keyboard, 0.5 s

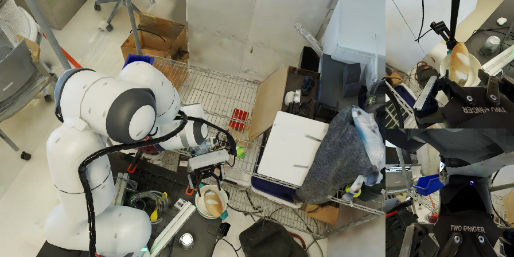R 69 1010 311, 22 68 -70, -96 0 -30, 76. Camera 1096, 0 86 51, 100 0 0

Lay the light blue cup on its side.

> a16 f2 w72 k1 q8 l1
